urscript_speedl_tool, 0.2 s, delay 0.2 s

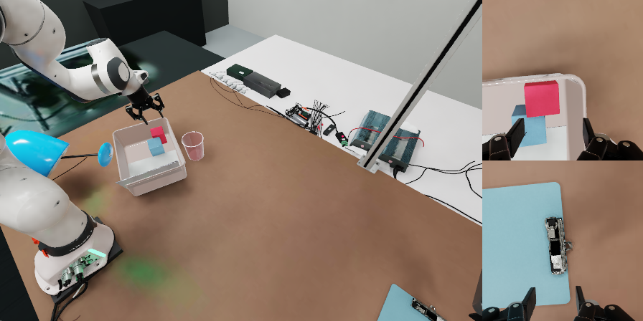R 578 687 29, -1 100 -1, 71 1 71, 51. L -370 632 745, 19 98 7, 90 -20 38, 69. Camera 772, 0 77 63, 100 0 0

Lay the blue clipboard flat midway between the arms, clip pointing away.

speedl(in_tool([0.006, 0.000, 0.034, 0.01, 0.02, -0.03]), a=5) # right
rq_move(107) # right
speedl(in_tool([0.009, -0.018, 0.032, 0.00, 0.00, 0.00]), a=5) # left
rq_move(56) # left
